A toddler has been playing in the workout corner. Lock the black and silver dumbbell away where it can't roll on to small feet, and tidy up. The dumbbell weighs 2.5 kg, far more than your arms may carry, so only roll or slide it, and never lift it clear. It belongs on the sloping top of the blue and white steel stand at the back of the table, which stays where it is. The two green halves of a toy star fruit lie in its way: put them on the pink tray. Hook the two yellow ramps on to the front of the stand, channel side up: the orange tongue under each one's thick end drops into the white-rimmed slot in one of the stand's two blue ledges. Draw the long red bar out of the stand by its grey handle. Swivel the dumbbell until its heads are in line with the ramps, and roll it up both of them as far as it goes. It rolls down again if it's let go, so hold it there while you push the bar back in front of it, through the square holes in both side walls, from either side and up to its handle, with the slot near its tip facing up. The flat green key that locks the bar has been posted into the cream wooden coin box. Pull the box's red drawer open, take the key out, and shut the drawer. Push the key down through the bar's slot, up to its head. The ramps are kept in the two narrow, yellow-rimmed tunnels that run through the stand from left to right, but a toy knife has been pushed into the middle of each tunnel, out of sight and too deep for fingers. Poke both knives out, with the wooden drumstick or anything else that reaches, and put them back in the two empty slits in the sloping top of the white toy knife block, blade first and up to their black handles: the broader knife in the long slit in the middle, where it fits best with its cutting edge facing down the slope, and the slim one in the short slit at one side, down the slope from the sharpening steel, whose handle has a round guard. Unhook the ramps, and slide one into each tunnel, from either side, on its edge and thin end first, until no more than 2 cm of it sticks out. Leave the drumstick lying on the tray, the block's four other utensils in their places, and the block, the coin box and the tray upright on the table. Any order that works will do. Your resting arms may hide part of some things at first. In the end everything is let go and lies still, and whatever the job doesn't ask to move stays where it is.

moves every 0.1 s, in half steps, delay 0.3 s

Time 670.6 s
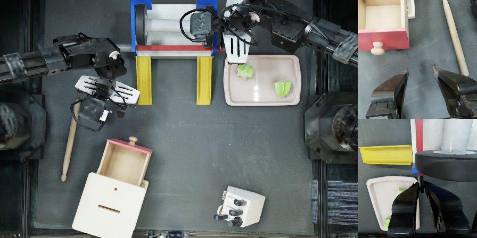C588 R532693307483599498501502600005 L455700258483577439404500527042

R500500500
R500500500
hold
hold
hold
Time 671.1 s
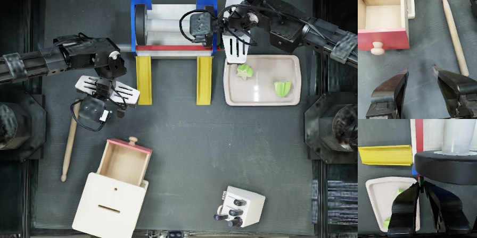C588 R532694307484599498501502600005 L455700258483577439404500527042

R500506500
R499508499
R500510500
R499514499
R500518500
R500518500
R500516500
R500514500
R500514500
R501512499
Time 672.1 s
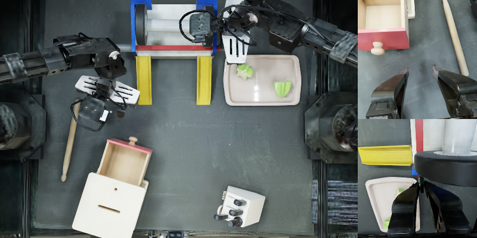C588 R532694307484599498501502600005 L455700258483577439404500527042

R501512499
R501512499
R500510500
R500510500
R499510499500500500520
R500510500500500500520
R503510497500500500514
R507506496
R506506494
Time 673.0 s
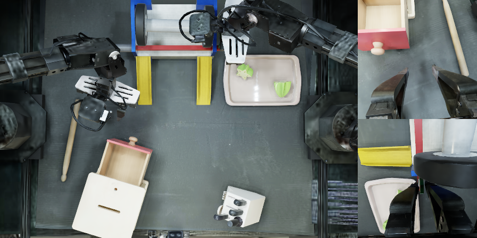C588 R531695308483598499501501600022 L455700258483577439404500527042

R501502496
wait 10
L527502487
L554504475
L568504466
L571504460
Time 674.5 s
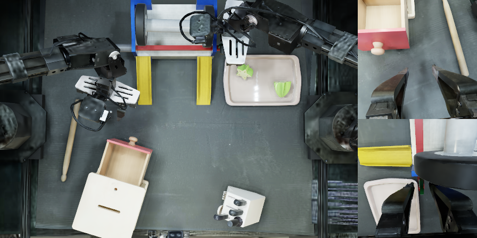C588 R532696307483599498501502600023 L456700258483577439404500527042

L572504456
L562504463
L533502451
L506500441
L490500428
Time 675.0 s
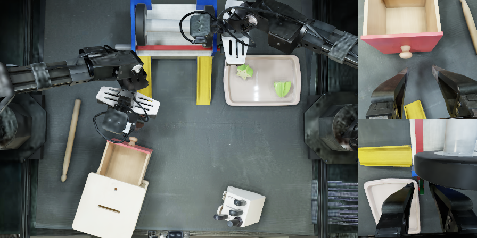C588 R532696307483599498501502600023 L470701249482577439404500528042

L480496418
L483496441
L483494441
L483496443
L482496442
